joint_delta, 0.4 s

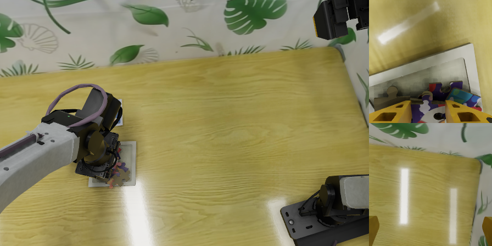R joints -14 78 97 -83 -6 -11, 279 -361 312, 45 0 -89, -2 -100 -1, 94. L joints -36 100 54 -39 -3 -97, 251 140 22, 11 -1 -99, 87 -49 10, 29. Camera -14 23 753, 38 -11 -92, -28 -96 0

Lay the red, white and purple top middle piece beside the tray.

L500462523493500504497
